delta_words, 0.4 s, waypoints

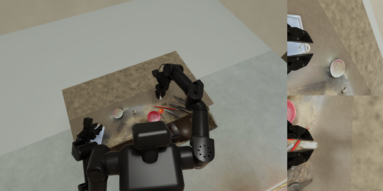R 122 1186 658, -2 100 -1, 90 2 43, 23. L -336 1192 419, 17 74 65, 97 1 -26, 28. Camera 1254, -1 87 49, 100 1 0

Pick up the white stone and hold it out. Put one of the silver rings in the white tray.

R left 20 up 3 near 8 tipaway 1 ccw 10 tipright 1 close 23 L left 14 down 35 near 14 tipnear 1 ccw 1 close 28
